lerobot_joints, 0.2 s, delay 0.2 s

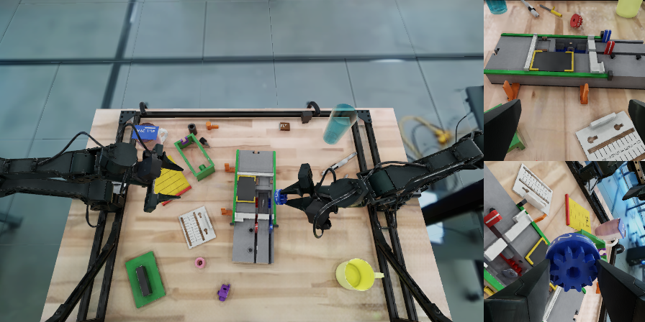R joints 18 65 43 -11 22 -48, -38 -110 211, 13 87 -48, 54 35 76, 34. L joints 4 39 32 -27 4 2, 10 197 196, 1 -84 -53, -100 -2 0, 80. Camera -262 10 937, 42 0 -91, 0 -100 -1
{"right_j1.pos": 18.4, "right_j2.pos": 64.9, "right_j3.pos": 42.5, "right_j4.pos": -10.6, "right_j5.pos": 22.2, "right_j6.pos": -47.5, "right_grip.pos": 42, "left_j1.pos": 4.0, "left_j2.pos": 39.3, "left_j3.pos": 32.1, "left_j4.pos": -26.5, "left_j5.pos": 4.0, "left_j6.pos": 2.1, "left_grip.pos": 99}

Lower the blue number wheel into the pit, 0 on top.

{"right_j1.pos": 18.5, "right_j2.pos": 60.7, "right_j3.pos": 39.5, "right_j4.pos": -3.8, "right_j5.pos": 25.8, "right_j6.pos": -51.0, "right_grip.pos": 0, "left_j1.pos": 4.0, "left_j2.pos": 39.3, "left_j3.pos": 32.1, "left_j4.pos": -26.5, "left_j5.pos": 4.0, "left_j6.pos": 2.1, "left_grip.pos": 100}
